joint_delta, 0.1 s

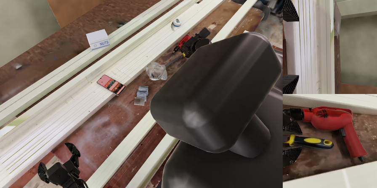R joints 2 -36 -21 -70 -100 6 -53, 353 -709 39, 26 -48 -84, -93 11 -35, 26. L joints 19 12 -2 -106 9 8 -3, 480 227 123, 95 -15 -27, -15 -99 1, 105. Camera 67 158 882, 33 -43 -84, -80 -60 0

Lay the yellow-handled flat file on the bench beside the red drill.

R479506516539510494527474
